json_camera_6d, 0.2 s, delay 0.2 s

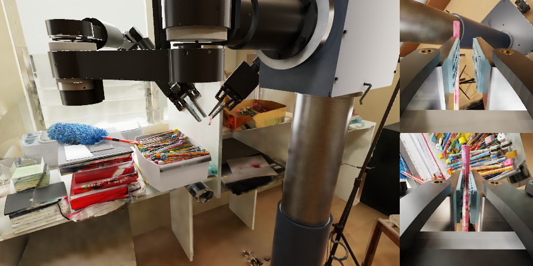R 48 -70 832, -66 72 20, 75 66 11, 5. L 0 -56 729, 60 79 -9, -76 61 24, 13. Camera 517, 0 -95 -33
{"right": {"position": [0.048, -0.070, 0.832], "rotation": [0.049, -0.226, 0.973, 0.747, 0.655, 0.115], "gripper": 0.005}, "left": {"position": [0.000, -0.056, 0.729], "rotation": [-0.251, 0.076, -0.965, -0.756, 0.607, 0.244], "gripper": 0.013}}

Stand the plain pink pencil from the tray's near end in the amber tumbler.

{"right": {"position": [0.054, -0.089, 0.827], "rotation": [0.049, -0.227, 0.973, 0.747, 0.655, 0.115], "gripper": 0.001}, "left": {"position": [-0.010, -0.065, 0.716], "rotation": [-0.255, 0.081, -0.964, -0.756, 0.605, 0.251], "gripper": 0.013}}
